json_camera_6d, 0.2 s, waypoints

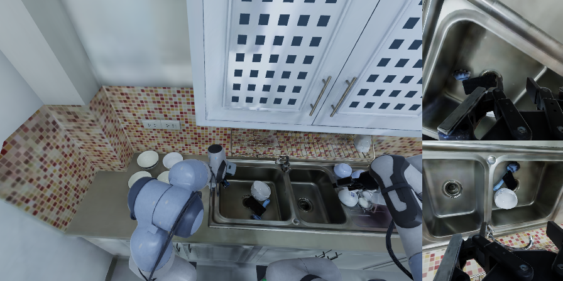R 590 215 855, -32 43 85, -95 -19 -26, 88. L 73 265 1140, 16 66 73, -47 -60 65, 41. Camera 1345, 0 -67 -74
{"right": {"position": [0.590, 0.215, 0.855], "rotation": [-0.050, 0.884, -0.465, -0.946, -0.192, -0.263], "gripper": 0.088}, "left": {"position": [0.073, 0.265, 1.140], "rotation": [-0.871, 0.441, -0.215, -0.465, -0.604, 0.648], "gripper": 0.041}}

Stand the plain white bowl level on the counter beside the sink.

{"right": {"position": [0.590, 0.215, 0.855], "rotation": [-0.052, 0.883, -0.467, -0.945, -0.195, -0.263], "gripper": 0.088}, "left": {"position": [0.157, 0.289, 1.156], "rotation": [-0.892, 0.426, -0.153, -0.417, -0.643, 0.642], "gripper": 0.040}}
